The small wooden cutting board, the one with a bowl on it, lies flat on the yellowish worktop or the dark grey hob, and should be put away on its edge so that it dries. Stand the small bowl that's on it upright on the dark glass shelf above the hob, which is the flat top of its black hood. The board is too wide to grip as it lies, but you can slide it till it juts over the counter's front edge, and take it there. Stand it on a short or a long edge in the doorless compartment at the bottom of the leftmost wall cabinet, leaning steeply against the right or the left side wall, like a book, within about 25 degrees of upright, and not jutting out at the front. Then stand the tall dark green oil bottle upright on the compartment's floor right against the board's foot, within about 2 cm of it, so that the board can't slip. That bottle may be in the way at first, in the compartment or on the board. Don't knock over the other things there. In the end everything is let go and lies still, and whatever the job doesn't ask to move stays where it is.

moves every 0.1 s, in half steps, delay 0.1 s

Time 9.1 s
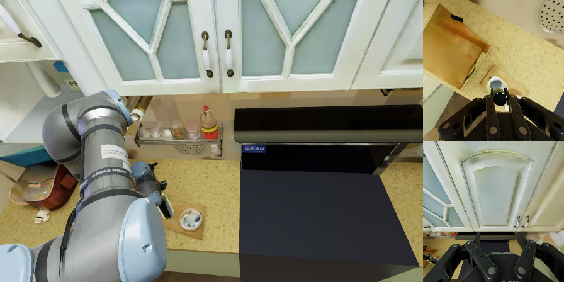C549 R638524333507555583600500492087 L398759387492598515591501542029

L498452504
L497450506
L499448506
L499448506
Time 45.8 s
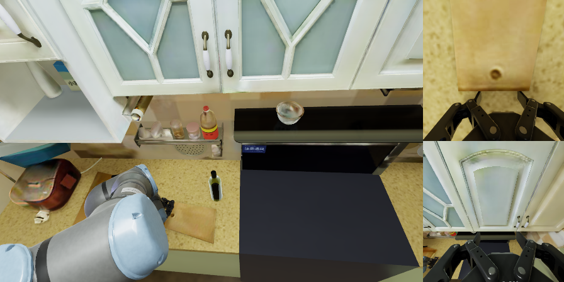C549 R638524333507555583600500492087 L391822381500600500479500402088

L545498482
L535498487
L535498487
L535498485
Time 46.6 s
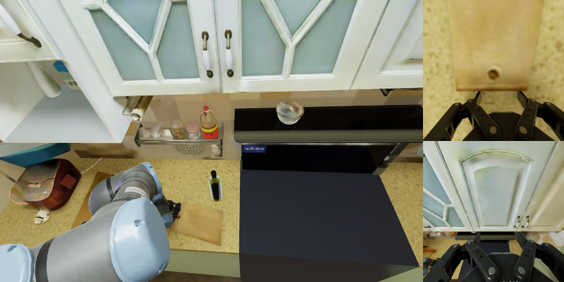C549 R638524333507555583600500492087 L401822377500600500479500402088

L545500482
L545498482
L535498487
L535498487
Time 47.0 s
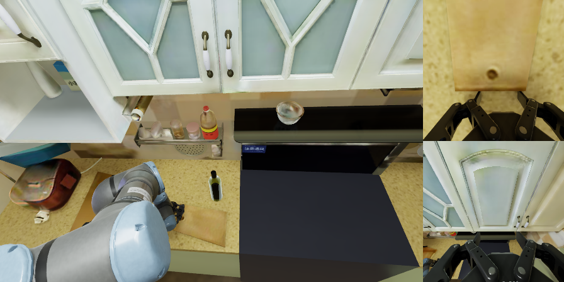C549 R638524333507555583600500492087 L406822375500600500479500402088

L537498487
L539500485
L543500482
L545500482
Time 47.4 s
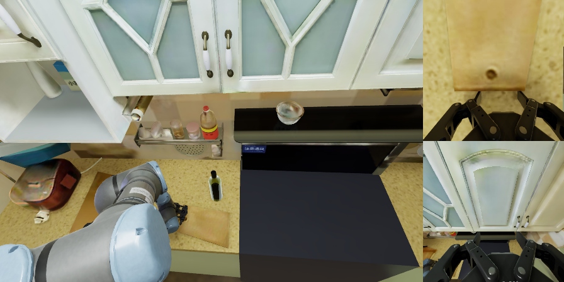C549 R638524333507555583600500492087 L411822373500600500479500402088

L545498482
L545498482
L545498482
L535498487
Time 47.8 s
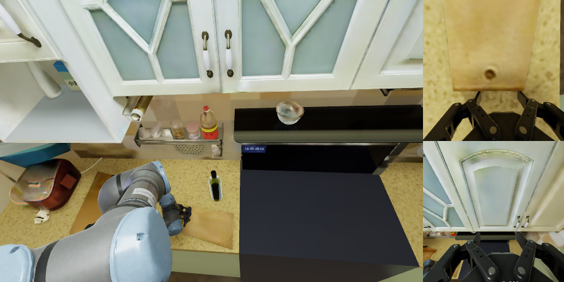C549 R638524333507555583600500492087 L416822370500600500479500402088

L535498487
L535500485
L539500485
L543500482
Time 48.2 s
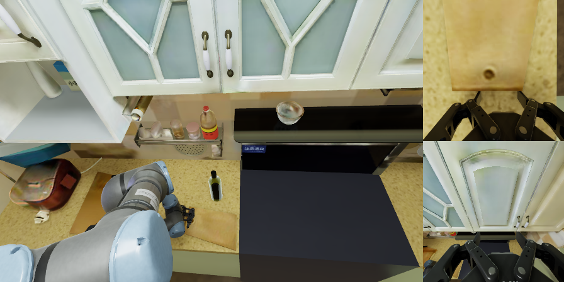C549 R638524333507555583600500492087 L420822368500600500479500402088

L545500482
L546500480
L546500480
L544500480
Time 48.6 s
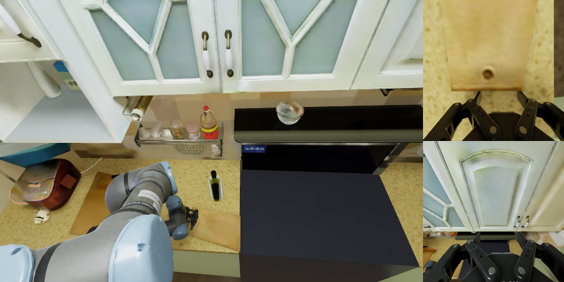C549 R638524333507555583600500492087 L425822366500600500479501402088

L537500483
L533500483
L533500485
L531500485
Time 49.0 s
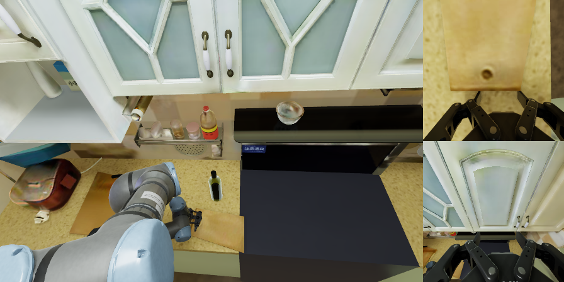C549 R638524333507555583600500492087 L430822364500600501479501402088

L531500485
L529500485
L527500488
L525500488
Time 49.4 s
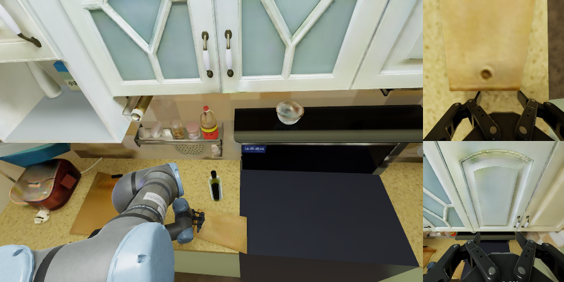C549 R638524333507555583600500492087 L434822363500600501479501402088

L523500490
L521500490
L519500490
L517500490
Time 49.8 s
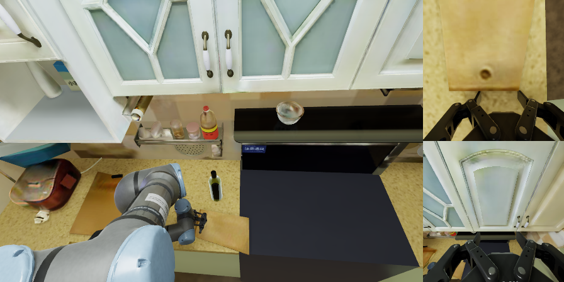C549 R638524333507555583600500492087 L436822362500600501479501402088

L515500493
L513500493
L512500495
L512500495
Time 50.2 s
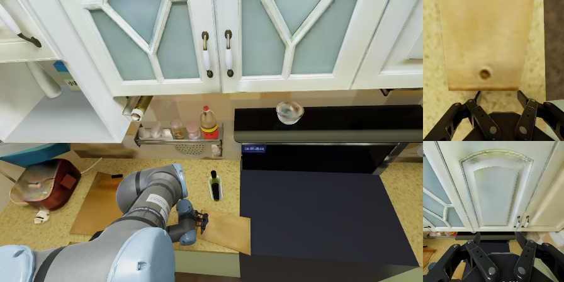C549 R638524333507555583600500492087 L438822361500600501479501402088

L510500495
L510500495
L510500495
L508500495
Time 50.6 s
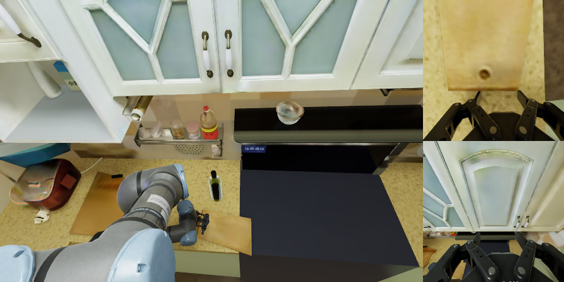C549 R638524333507555583600500492087 L439822360500600500479501402088

L508500495
L508500495
L508500495
L510500495
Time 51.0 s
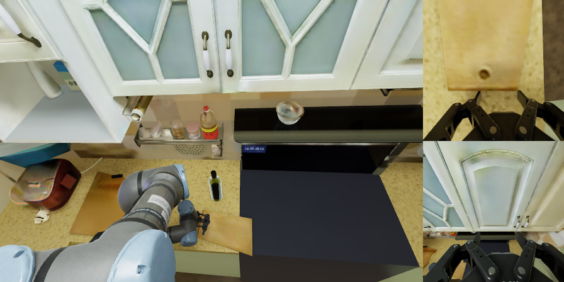C549 R638524333507555583600500492087 L440822360500600501479501402088

L510500495
L510500495
L508500497
L504500498
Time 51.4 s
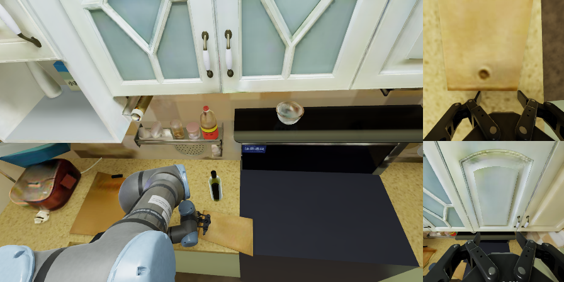C549 R638524333507555583600500492087 L441822359500600500479501402088

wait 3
L498490500
L496478500
L494468503
L499470514500512502500
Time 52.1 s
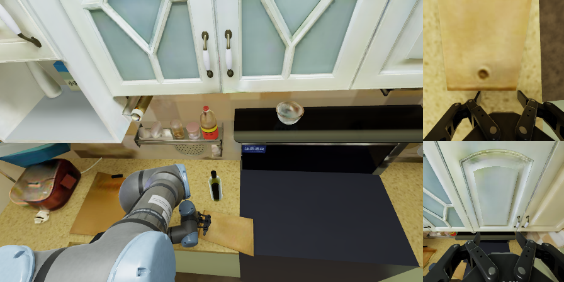C549 R638524333507555583600500492087 L441821359500600500479500402088

L506478526500522502500
L513486533502530504500
L519492538502536504500
L522496542502540504500
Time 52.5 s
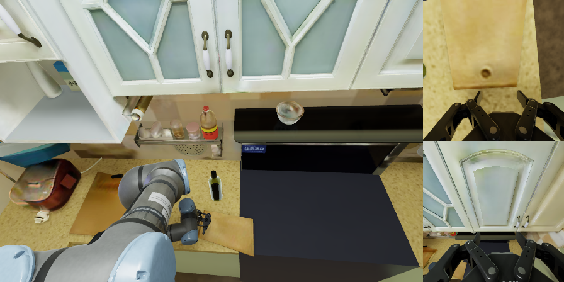C549 R638524333507555583600500492087 L442818361500600500472500404088

L522496546502542504500
L522498546502542504500
L524498548502542504500
L524498546502542504500
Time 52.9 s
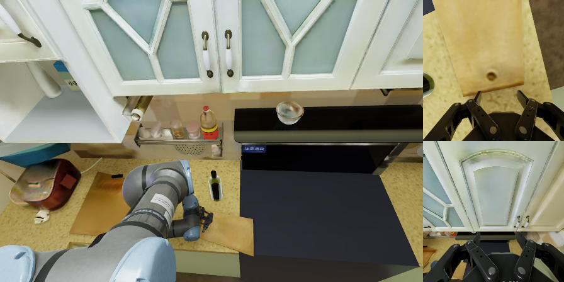C549 R638524333507555583600500492087 L445818366498600502457501410088

L524498546502542504500
L524498544502542504500
L524500542502542504500
L524500542502542504500
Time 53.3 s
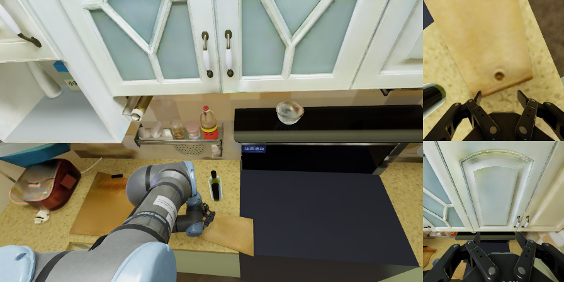C549 R638524333507555583600500492087 L447817372497600503441501419088

L524500542502542504500
L524500542502542504500
L526500542502544504500
L526502542502544504500
